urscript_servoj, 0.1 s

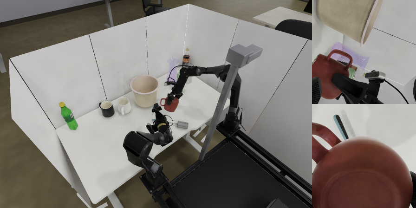R joints 23 103 -76 28 60 -5, 308 -64 155, -4 45 -89, 28 -85 -45, 92. L joints -72 69 -14 -57 -56 -76, 231 100 230, 87 -46 -17, 31 24 92, 99. Camera -351 527 1049, 57 -39 -72, -57 -82 0
servoj([0.4025, 1.7971, -1.3246, 0.4906, 1.0521, -0.0931]) # right
rq_move(20) # right
servoj([-1.2580, 1.2018, -0.2521, -1.0007, -0.9710, -1.3235]) # left
rq_move(3) # left

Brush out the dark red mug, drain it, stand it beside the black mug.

servoj([0.3695, 1.7657, -1.2996, 0.7353, 1.0483, -0.1400]) # right
rq_move(123) # right
servoj([-1.4170, 1.2043, -0.1906, -1.1314, -1.0487, -1.4571]) # left
rq_move(0) # left
